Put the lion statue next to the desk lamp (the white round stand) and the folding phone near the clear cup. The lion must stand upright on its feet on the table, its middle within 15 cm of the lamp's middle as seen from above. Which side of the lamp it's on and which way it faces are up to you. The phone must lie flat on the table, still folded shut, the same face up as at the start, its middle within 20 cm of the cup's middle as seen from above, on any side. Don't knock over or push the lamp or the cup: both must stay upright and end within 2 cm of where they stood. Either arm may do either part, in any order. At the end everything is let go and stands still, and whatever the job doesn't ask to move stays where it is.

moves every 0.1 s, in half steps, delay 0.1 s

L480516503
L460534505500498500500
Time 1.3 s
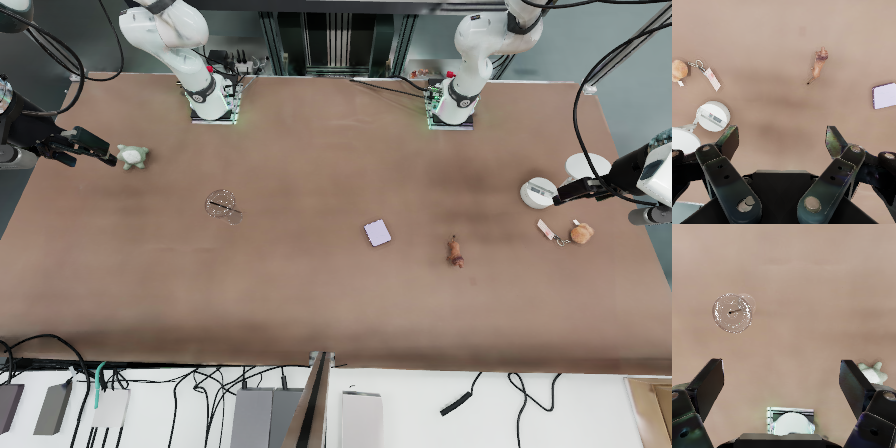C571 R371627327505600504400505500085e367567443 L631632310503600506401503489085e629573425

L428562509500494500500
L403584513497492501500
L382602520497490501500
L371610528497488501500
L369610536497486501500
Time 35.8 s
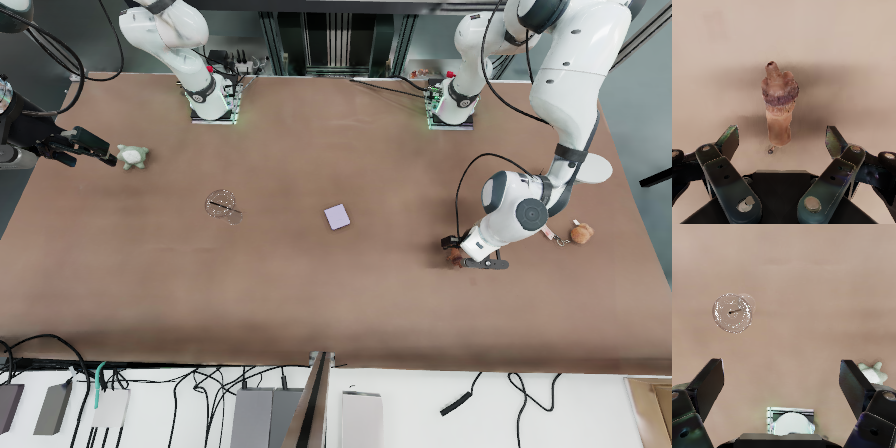C571 R371627327505600504400505500085e367567443 L606721304498600501400498506085e625590401

L502538480498494496500
L504538481499494497500
L503538483500494496500
L503538483500496496500
L502532480499496495500
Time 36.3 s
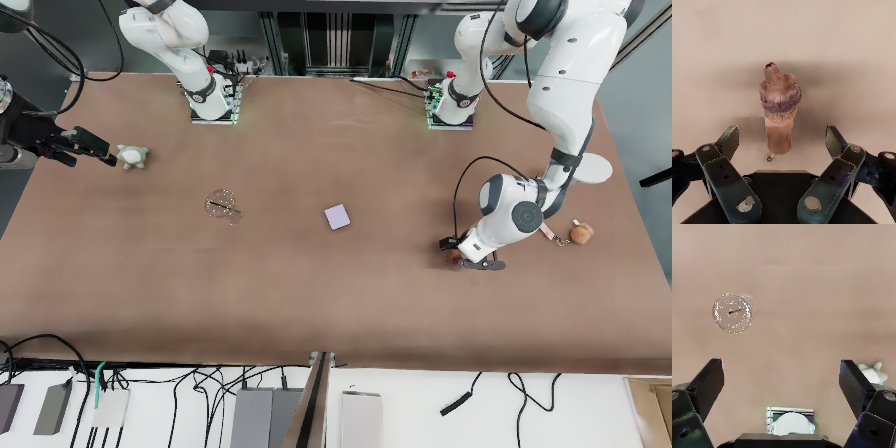C571 R371627327505600504400505500085e367567443 L606726304498600501400498506085e625592400

L502526480499496495500
L503522479499496495500
L503518479499496495500
L503518479499496495500
L503518479499496495500
L502518480499496495500
L502516480499496495500
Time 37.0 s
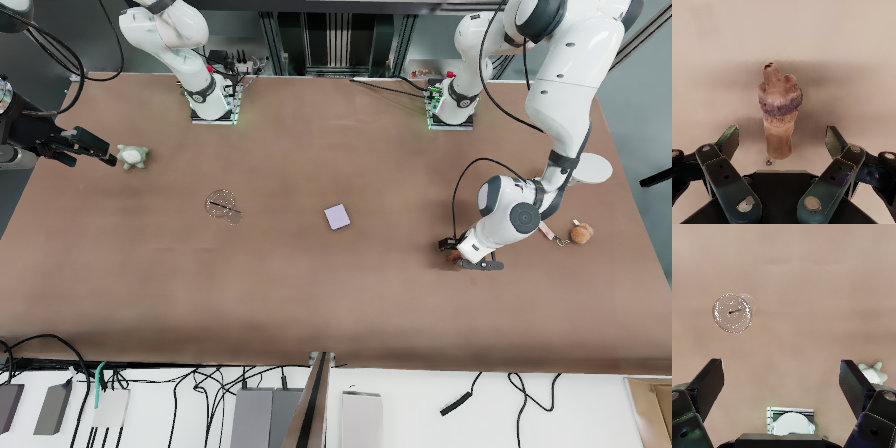C571 R371627327505600504400505500085e367567443 L606727304498600501400498505085e625593399

L502512485
L501508487
L501504489
L501504489
L503504490
L503504490
L503504490
L503504490
L502504492
L502504492
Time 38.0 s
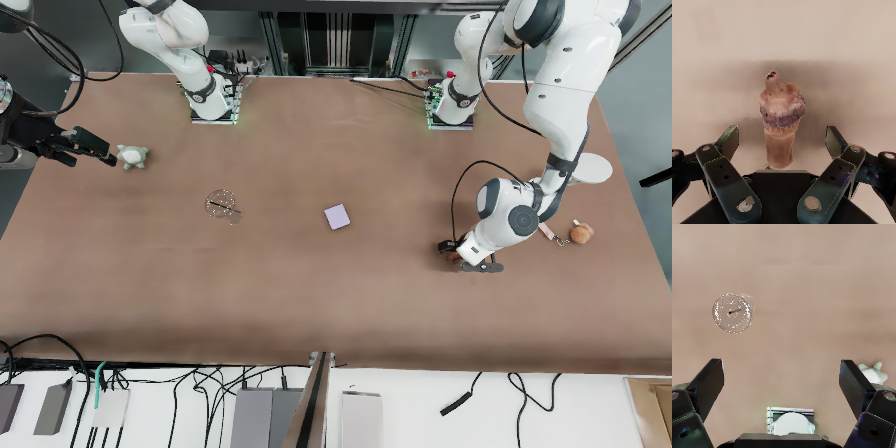C571 R371627327505600504400505500085e367567443 L606728302498600500400498504085e625594398

L501504494
L502504497
L504502498
L504502498
L504502498
L504502498
L504502498
L504502498
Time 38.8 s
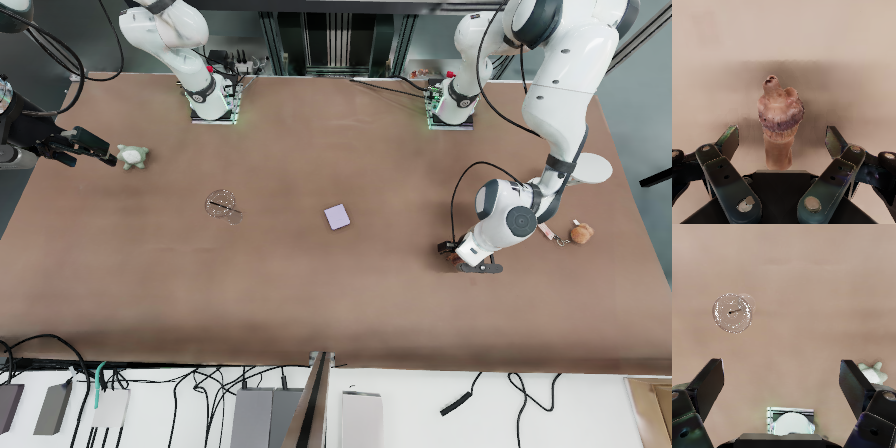C571 R371627327505600504400505500085e367567443 L606729302499600500400499504085e624594397

hold
hold
hold
hold
hold
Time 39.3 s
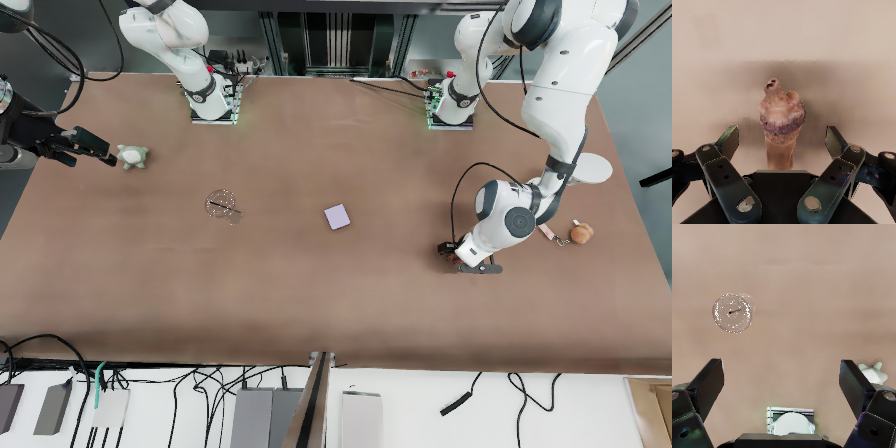C571 R371627327505600504400505500085e367567443 L606729301500600500400500504085e624595397

hold
L501498503502500501460
L501498503502500501460
L501498503502500501460
L499500502500500500460
L499500502500500500460
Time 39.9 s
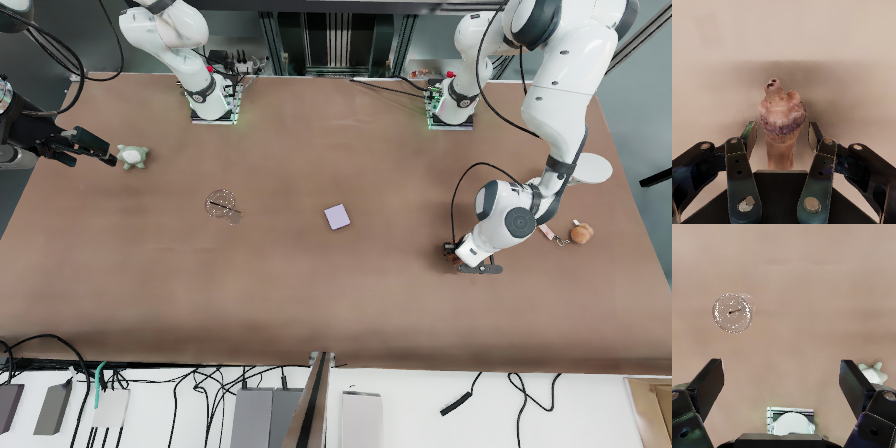C571 R371627327505600504400505500085e367567443 L606729301500600500400500504047e624595397

L499500502500500500460
L499500502500500500469
L499500502500500500469
L499500502500500500469
hold
